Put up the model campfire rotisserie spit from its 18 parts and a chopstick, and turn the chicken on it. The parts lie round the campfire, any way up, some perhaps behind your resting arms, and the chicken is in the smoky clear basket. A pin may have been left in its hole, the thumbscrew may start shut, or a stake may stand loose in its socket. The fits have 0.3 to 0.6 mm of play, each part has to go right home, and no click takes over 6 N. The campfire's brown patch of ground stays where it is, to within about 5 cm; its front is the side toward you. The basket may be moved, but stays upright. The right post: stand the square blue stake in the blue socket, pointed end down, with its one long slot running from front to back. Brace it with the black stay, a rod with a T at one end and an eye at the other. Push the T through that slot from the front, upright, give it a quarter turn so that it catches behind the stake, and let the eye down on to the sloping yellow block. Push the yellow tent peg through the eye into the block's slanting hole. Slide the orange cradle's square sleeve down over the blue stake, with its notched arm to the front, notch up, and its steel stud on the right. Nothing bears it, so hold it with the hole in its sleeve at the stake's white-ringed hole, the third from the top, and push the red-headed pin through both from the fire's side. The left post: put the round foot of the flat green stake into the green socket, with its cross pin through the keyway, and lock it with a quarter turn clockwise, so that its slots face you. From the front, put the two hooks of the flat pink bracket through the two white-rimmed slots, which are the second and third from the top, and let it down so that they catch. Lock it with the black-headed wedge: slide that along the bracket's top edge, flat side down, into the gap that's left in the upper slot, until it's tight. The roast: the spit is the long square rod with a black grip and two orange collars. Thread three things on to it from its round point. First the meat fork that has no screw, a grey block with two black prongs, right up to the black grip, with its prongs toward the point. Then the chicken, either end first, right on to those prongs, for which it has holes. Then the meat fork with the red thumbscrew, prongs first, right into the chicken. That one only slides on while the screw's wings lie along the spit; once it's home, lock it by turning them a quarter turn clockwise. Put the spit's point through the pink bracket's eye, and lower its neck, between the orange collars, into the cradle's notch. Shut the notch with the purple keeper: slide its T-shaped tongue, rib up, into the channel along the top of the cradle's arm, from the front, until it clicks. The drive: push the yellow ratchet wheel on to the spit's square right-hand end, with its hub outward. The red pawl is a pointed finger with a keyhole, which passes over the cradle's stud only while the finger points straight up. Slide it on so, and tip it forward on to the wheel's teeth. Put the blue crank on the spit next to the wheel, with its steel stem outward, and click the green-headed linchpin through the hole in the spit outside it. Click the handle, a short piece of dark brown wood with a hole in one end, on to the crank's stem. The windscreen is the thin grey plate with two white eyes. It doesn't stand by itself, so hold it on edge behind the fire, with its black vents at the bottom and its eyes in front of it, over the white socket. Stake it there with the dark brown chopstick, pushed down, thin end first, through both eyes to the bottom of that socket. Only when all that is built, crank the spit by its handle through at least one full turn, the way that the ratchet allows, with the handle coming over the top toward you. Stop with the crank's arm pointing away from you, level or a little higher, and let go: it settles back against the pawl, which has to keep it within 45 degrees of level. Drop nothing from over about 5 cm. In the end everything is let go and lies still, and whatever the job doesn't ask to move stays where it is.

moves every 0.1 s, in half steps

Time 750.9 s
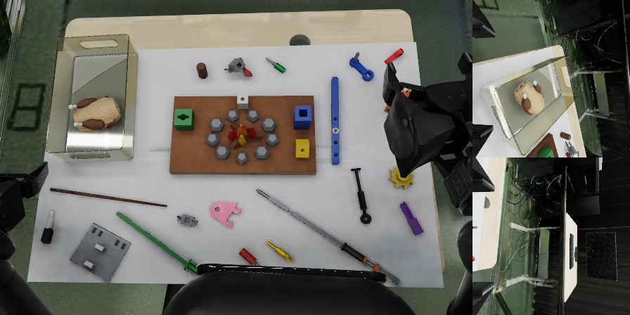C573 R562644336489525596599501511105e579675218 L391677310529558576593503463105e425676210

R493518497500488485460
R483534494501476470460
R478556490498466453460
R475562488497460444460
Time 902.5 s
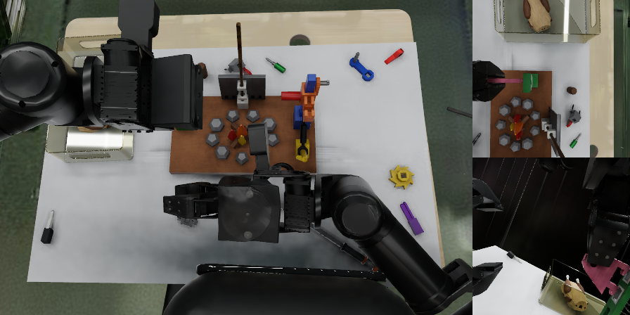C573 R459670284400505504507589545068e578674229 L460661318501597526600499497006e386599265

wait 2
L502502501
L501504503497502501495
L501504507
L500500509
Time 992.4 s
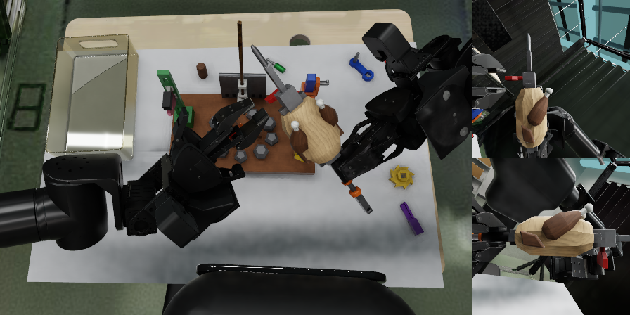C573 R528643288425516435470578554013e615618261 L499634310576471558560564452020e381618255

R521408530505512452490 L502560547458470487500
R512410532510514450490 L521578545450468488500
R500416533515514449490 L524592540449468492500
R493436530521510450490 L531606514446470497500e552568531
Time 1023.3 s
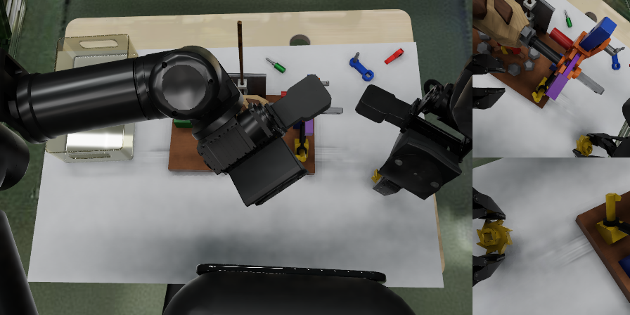C573 R556695296470592474549538578046e616599263 L502673304520596522553509416020e417609287

R434480505462546540490
R434472509461546541490e496540505
R440464521462544544490e497542501
R446458526463544547490
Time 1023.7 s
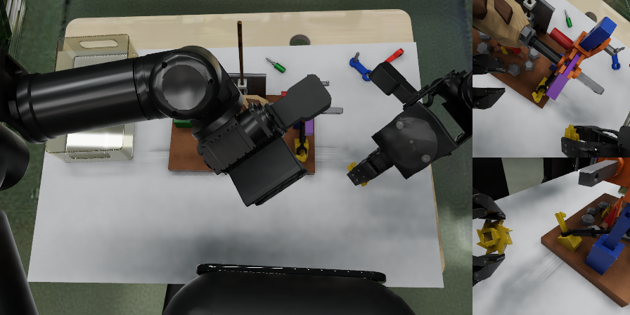C573 R542688298435567466551573545046e615605264 L502673304520596522553509416020e417609287

R462452540466544546490
R474446547467544547490
R491444558469546547490
R505444560471546548490
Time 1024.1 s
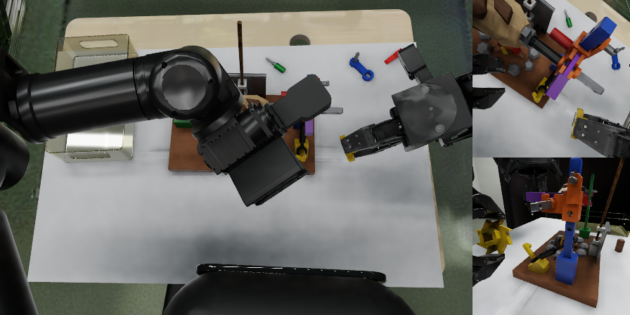C573 R537675308407531479530595512046e615610263 L502673304520596522553509416020e417609287

R523448564474544547490
R530450564477542545490
R519468550485532533490
R503482532490522522490e503526488
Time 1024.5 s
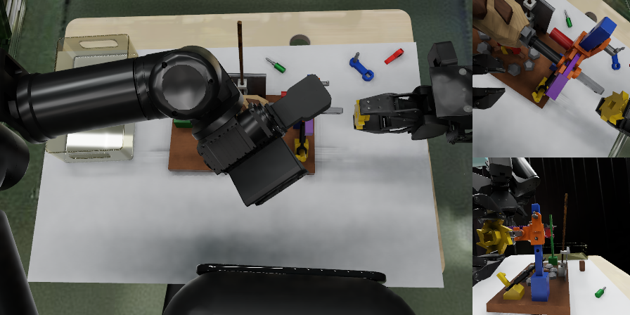C573 R540665319400503502503600494046e616615261 L502673304520596522553509416020e417609287

R484490515495510511490e502520492
R480496506497504505490
R487498500
R492500498
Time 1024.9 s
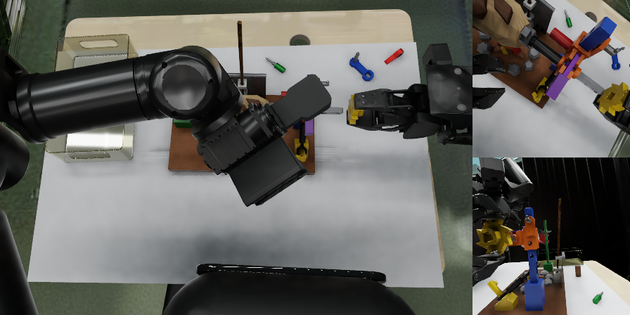C573 R538664320400499505499600492046e616617261 L502673304520596522553509416020e417609287

hold
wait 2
R492504498500498500490
R487508499500494500490
R489506499
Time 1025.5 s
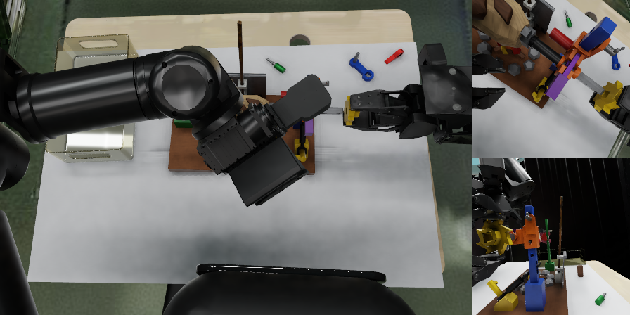C573 R536665320400499503499600493046e615618262 L502673304520596522553509416020e417609287

R493502501
hold
hold
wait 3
R501500498497500501490
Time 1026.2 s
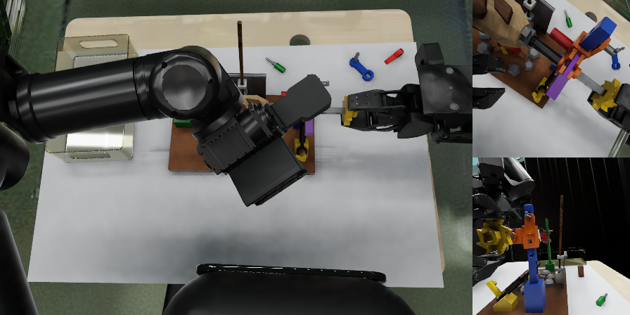C573 R535665320400499502498600492046e614618263 L502673304520596522553509416020e417609287

R496500498
R492502498
R489502499
R489500499
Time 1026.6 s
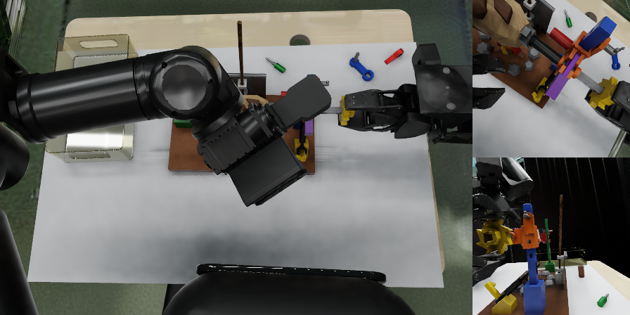C573 R534665320400498503498600491046e614618263 L502673304520596522553509416020e417609287

R489500499
R490500498
R495502497
hold
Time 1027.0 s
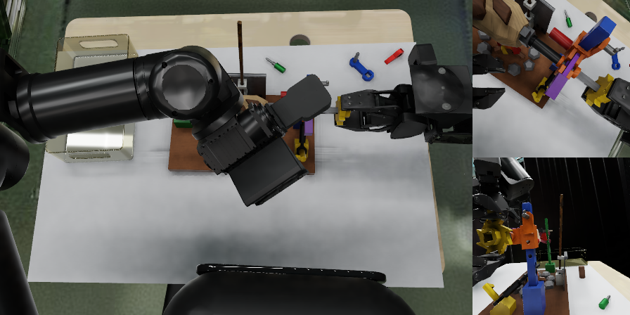C573 R532665320400498502498600491046e614618263 L502673304520596522553509416020e417609287

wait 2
R491500500504502500490
R482500501510502498490
R478500499507500499490
R478500499
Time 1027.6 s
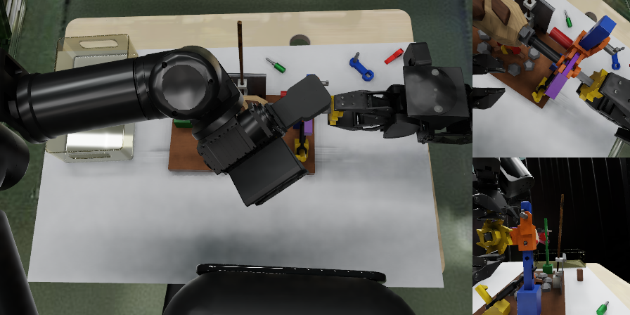C573 R529665320400499503498600496046e614619263 L502673304520596522553509416020e417609287

R476500500
R476500500
R477500498
R477500498
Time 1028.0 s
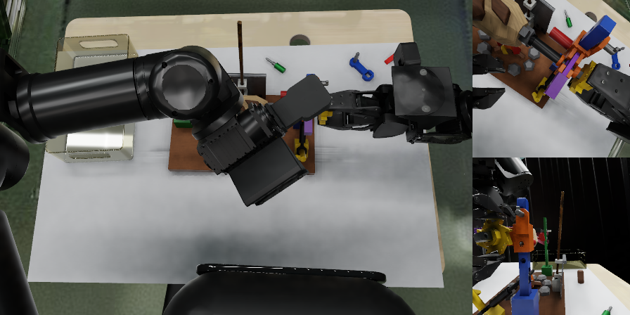C573 R525665320400499503498600496046e613619264 L502673304520596522553509416020e417609287

R483500499
R489500499
R494500499
R494500499
R498500499
R502500501
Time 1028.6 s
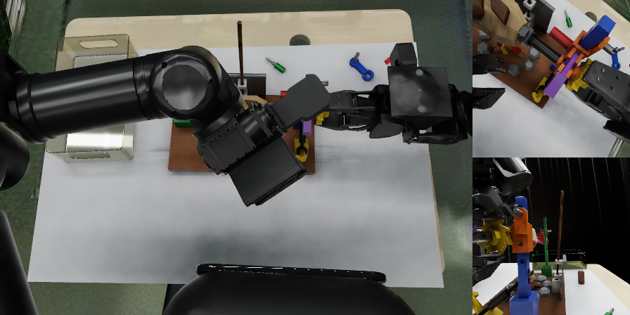C573 R524665320400498503498600496046e613619264 L502673304520596522553509416020e417609287

hold
hold
hold
hold
R500500500500500500515
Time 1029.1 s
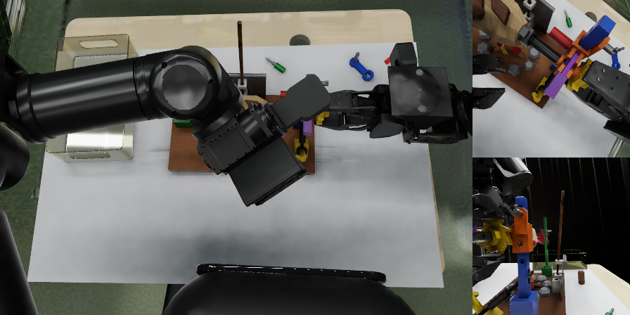C573 R524665320400498503498600496046e613620264 L502673304520596522553509416020e417609287

R500500500500500500515
R500500500500500500513
R500500500500500500505
hold
